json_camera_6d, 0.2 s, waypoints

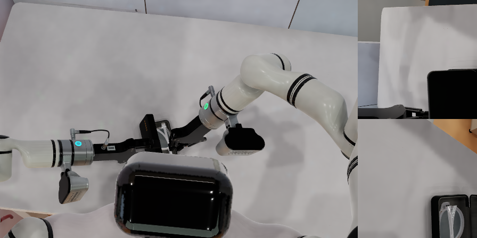R -7 62 1032, -52 46 72, -83 -5 -56, 13. L -69 72 1028, 89 -1 45, -40 46 79, 60. Camera 1017, 0 -42 -91
{"right": {"position": [-0.007, 0.062, 1.032], "rotation": [0.215, 0.888, -0.407, -0.829, -0.054, -0.557], "gripper": 0.013}, "left": {"position": [-0.069, 0.072, 1.028], "rotation": [0.214, 0.889, -0.405, -0.399, 0.457, 0.795], "gripper": 0.060}}

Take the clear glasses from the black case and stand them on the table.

{"right": {"position": [-0.008, 0.063, 1.033], "rotation": [0.216, 0.889, -0.405, -0.828, -0.053, -0.558], "gripper": 0.012}, "left": {"position": [-0.068, 0.074, 1.027], "rotation": [0.209, 0.888, -0.409, -0.395, 0.460, 0.795], "gripper": 0.053}}
